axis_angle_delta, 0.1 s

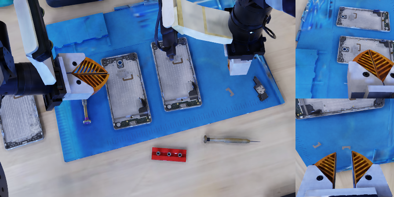R 313 -190 51, -2 -1 -100, 98 -21 -2, 28. L 337 81 65, 2 -86 -50, -100 -2 1, 0. Camera 28 71 771, 32 -9 -94, -27 -96 0

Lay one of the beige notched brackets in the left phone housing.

right position: 0.8 0.2 -1.5; rotation: 0.11 -0.98 -0.18 0.8; gripper: 2.8
left position: 0.0 0.0 0.0
